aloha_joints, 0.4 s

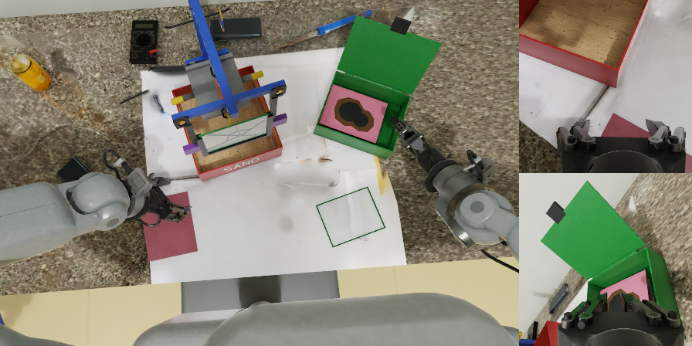R joints 7 -6 -85 118 136 18 -4, 453 -334 128, 82 25 -51, -28 -61 -74, 21. L joints -39 -28 114 -119 -78 26 -9, 336 179 41, 22 -34 -91, -80 -60 3, 82. Camera 129 1 1044, 24 -2 -97, -7 -100 0
[-0.682, -0.496, 1.986, -2.082, -1.357, 0.460, -0.153, 0.92, 0.119, -0.099, -1.486, 2.065, 2.368, 0.311, -0.068, 0.23]

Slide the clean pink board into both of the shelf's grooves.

[-0.682, -0.530, 2.017, -2.106, -1.398, 0.452, -0.236, 0.92, 0.119, -0.099, -1.486, 2.065, 2.368, 0.311, -0.068, 0.24]
